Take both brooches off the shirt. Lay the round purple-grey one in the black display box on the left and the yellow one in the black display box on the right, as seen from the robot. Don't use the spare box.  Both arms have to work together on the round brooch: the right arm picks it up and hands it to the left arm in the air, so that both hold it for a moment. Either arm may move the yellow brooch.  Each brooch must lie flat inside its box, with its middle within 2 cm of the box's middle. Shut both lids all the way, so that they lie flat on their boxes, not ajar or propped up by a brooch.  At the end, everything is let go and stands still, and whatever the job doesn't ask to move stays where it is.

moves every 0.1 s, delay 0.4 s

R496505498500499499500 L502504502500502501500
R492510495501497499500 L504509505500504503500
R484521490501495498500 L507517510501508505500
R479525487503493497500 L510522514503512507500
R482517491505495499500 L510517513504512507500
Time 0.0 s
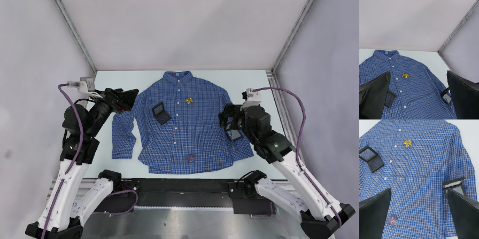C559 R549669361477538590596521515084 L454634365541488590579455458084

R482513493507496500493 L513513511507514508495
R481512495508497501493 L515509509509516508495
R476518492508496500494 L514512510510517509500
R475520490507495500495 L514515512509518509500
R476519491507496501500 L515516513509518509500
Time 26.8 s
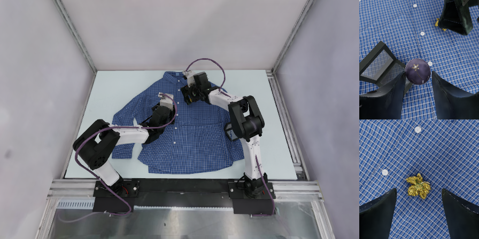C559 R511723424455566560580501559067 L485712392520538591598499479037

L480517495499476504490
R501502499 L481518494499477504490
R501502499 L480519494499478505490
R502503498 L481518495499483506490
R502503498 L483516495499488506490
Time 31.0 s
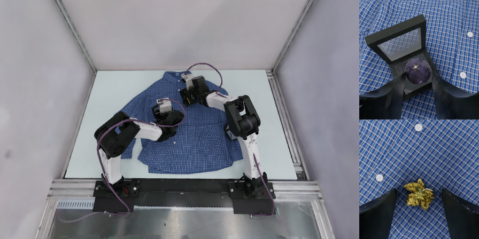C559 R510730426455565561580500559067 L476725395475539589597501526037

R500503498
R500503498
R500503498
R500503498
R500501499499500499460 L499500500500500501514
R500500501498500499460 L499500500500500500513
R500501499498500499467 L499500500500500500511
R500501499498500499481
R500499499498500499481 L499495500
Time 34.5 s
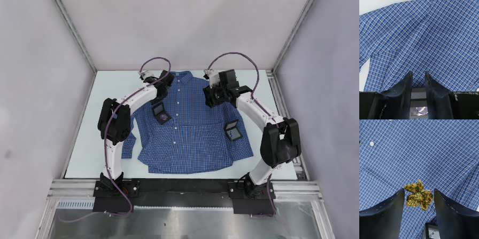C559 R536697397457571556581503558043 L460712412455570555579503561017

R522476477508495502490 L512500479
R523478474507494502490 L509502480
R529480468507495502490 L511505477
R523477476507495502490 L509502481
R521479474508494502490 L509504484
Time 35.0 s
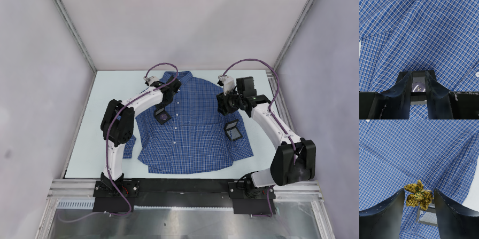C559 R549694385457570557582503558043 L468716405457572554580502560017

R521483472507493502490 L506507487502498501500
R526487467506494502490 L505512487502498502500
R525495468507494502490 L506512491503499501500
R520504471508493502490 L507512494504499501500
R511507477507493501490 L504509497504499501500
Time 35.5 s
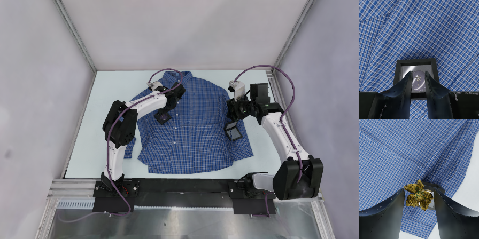C559 R559693376456570557581504558043 L471720400457573553579503561017

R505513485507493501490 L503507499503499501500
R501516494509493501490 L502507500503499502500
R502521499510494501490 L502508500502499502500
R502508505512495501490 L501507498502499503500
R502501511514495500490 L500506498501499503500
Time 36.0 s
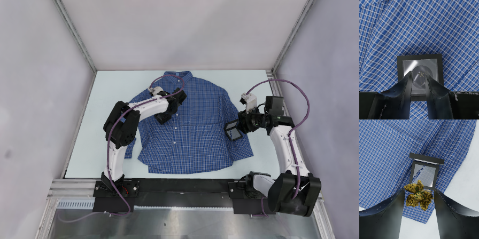C559 R569700364456571555582506557043 L472725397457573553579503561017

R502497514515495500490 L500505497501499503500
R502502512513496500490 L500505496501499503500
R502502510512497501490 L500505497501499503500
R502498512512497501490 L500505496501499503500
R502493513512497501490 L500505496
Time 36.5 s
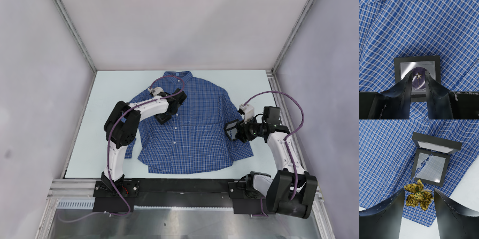C559 R569713360454572552580508560043 L472726397457573554579501561017

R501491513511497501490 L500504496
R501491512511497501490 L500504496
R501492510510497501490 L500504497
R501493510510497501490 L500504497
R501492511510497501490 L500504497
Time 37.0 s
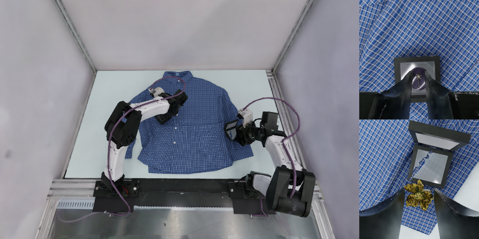C559 R570719359454571553580507560043 L472726397455570555578501562017

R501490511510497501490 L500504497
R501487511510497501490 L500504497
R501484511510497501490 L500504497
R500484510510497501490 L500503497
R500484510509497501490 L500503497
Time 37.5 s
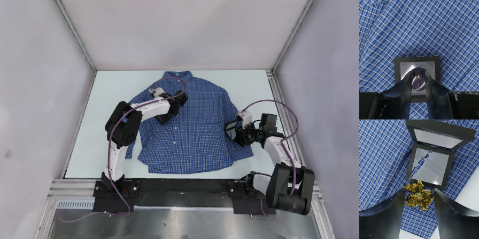C559 R570723359454571553579507560043 L472726397455570556578501562017

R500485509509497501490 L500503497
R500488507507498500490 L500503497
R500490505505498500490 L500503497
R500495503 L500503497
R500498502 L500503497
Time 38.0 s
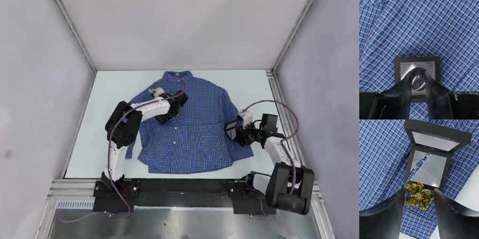C559 R570722360452568556579505561043 L472726397455570556578501562017

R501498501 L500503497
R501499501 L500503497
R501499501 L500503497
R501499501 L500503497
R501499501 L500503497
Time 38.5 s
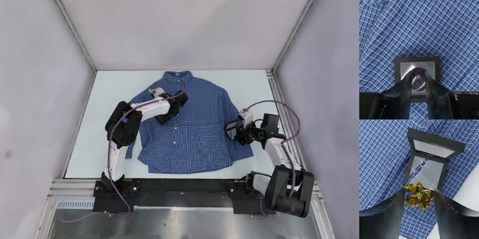C559 R570719362451565558577502564043 L472726397455570556578501562017

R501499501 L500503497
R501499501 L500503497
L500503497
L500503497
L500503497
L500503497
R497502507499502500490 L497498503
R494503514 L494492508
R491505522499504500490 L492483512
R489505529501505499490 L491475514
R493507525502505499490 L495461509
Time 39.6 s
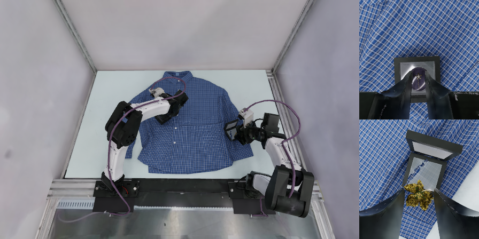C559 R570719362451565558577502563043 L472726397455570556578501562017

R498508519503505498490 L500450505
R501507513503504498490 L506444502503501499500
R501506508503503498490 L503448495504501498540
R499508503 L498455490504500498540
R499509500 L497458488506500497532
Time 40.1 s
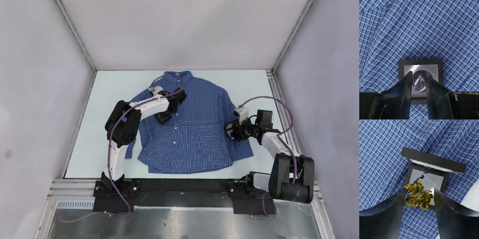C559 R566722368451566557578504562043 L471724398454572552578505562017

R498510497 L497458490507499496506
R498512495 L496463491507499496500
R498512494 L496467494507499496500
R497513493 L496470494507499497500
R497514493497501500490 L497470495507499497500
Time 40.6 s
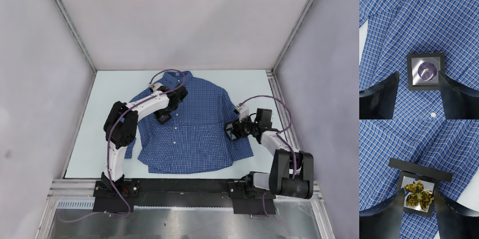C559 R567722372453564561579501561043 L470716394453573550579509561059

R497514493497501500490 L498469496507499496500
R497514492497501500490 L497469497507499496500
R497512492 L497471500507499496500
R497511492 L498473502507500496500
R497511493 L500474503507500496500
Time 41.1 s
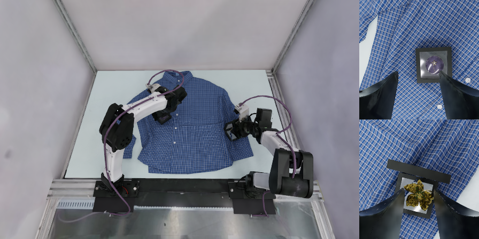C559 R567722372453564561579500561043 L469714390453573549579509561060

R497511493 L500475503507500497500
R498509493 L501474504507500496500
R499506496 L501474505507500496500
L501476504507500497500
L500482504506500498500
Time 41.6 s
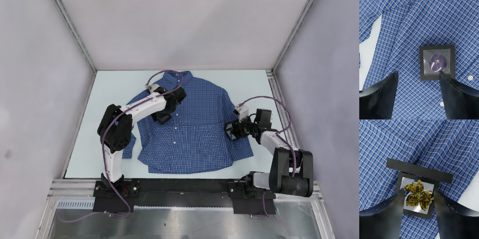C559 R567724371453564560580502561043 L469713389453573549578509561060

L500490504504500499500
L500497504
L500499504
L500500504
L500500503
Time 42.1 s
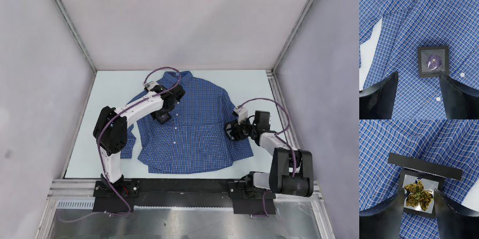C559 R567726370454565560580502560043 L469707389456572553579503562060

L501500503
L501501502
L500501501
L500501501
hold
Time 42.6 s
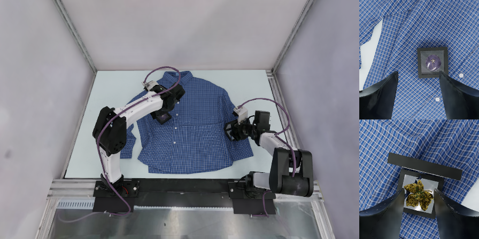C559 R567726370454565560580502560043 L469706390456572554579502562060

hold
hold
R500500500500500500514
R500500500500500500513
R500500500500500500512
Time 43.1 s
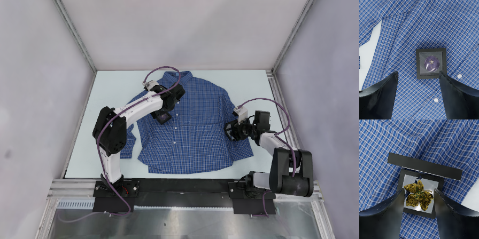C559 R567726370454565560580502560043 L469706390456571555578501562060

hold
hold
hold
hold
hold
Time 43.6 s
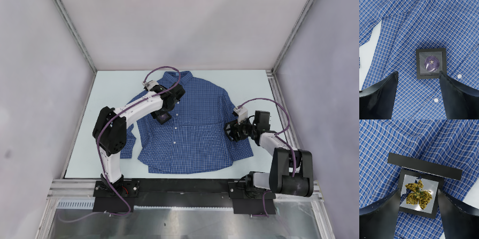C559 R567726370454565560580502560055 L469706390456571555578501562060

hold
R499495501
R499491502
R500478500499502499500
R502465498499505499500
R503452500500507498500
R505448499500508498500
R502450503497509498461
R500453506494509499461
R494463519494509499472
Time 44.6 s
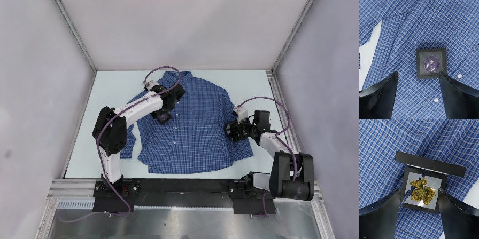C559 R566722369455567559581502559055 L469706390456571555579502562060

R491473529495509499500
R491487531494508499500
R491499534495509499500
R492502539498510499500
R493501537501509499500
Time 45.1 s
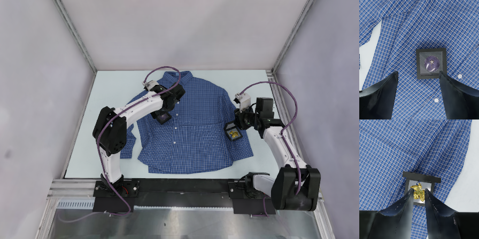C559 R564704374460567563584500554016 L469706390456571554579502562060

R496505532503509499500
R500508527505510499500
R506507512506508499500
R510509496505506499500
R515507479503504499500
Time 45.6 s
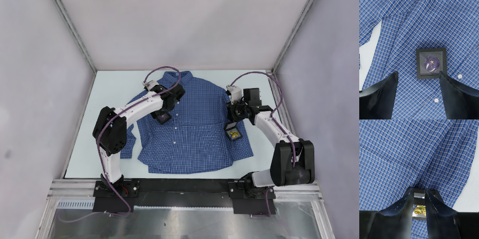C559 R559710383465575557587504549016 L469706390456571554579502562060

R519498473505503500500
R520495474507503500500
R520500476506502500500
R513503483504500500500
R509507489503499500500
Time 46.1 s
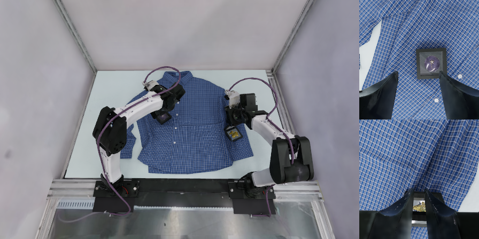C559 R560717379469575558590503544016 L469706390456571554579502562060

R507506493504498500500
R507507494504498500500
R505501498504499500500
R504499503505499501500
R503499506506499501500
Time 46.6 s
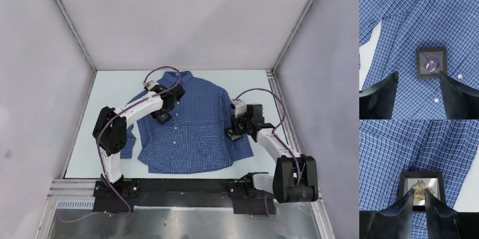C559 R566720370471575560591502541016 L469706390456571554579502562060

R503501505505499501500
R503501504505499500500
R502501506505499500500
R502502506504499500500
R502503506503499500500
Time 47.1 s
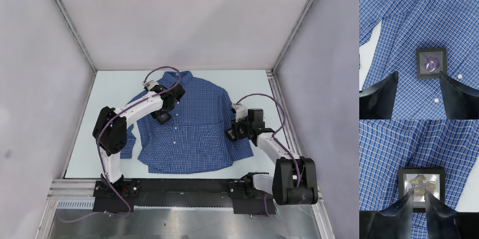C559 R567724367471575560591502541016 L469706390456571554579502562060

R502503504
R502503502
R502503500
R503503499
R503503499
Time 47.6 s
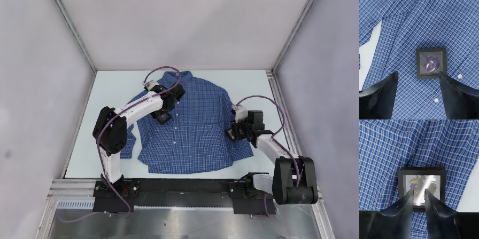C559 R567725368471573562591501541016 L469706390456571554579502562060

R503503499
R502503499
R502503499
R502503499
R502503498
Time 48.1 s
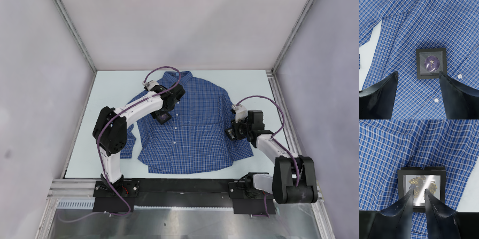C559 R567725369470572563591501542016 L469706390456571554579502562060

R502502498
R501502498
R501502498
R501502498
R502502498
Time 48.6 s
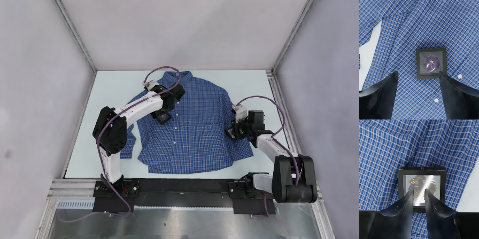C559 R567725369469571563590501543016 L469706390456571554579502562060

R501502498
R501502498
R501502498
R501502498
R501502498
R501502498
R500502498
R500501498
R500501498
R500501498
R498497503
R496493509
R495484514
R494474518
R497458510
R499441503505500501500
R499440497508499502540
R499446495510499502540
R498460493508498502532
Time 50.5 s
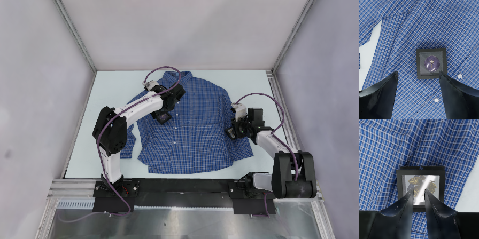C559 R567725369472576559591502541016 L469706390456571554579502562060

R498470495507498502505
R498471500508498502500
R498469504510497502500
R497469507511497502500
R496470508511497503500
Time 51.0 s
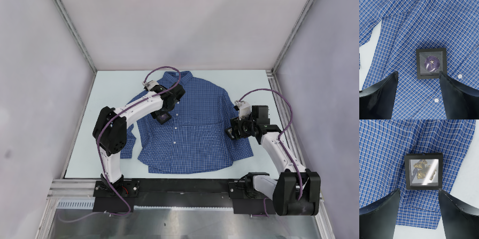C559 R568714363473577557592502540058 L469706390456571554579502562060

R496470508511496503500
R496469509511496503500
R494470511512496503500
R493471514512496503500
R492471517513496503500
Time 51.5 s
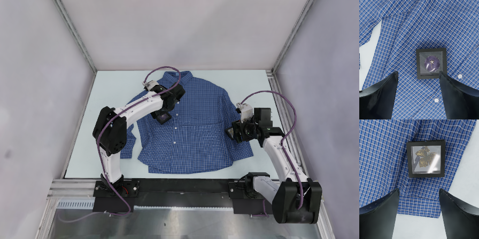C559 R570713358474579556592503539059 L469706390456571554579502562060

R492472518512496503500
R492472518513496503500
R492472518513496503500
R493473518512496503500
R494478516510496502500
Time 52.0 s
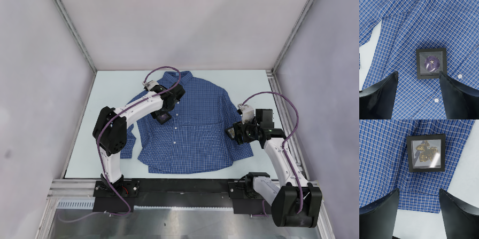C559 R570712356474579555592503538059 L469706390456571554579502562060

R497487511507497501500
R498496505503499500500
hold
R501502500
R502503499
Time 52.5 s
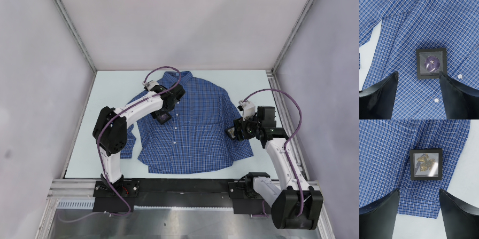C559 R568705361470572562591502542059 L469706390456571554579502562060

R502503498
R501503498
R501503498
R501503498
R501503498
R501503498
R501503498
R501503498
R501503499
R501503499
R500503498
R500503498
